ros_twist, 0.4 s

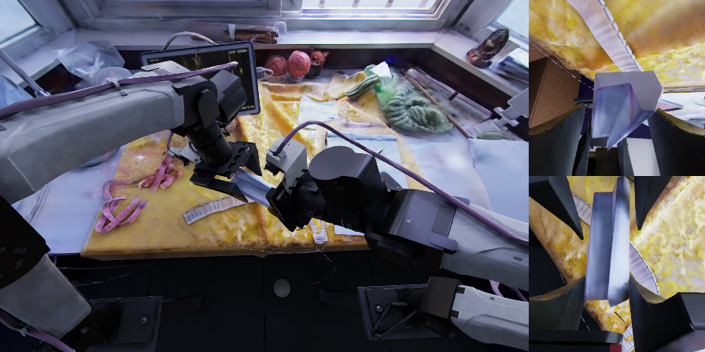R 212 -37 112, 46 65 -60, 79 -61 -5, 47. L 256 24 98, -20 -27 -94, 90 -44 -6, 70. Camera 55 4 547, 44 -3 -90, -4 -100 2

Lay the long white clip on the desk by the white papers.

right_twist: {linear: {x: -0.008, y: -0.015, z: 0.017}, angular: {x: 0.01, y: -0.02, z: -0.01}}
right_gripper: {position: 0.002}
left_twist: {linear: {x: 0.017, y: 0.028, z: 0.084}, angular: {x: -0.02, y: -0.03, z: -0.01}}
left_gripper: {position: 0.070}
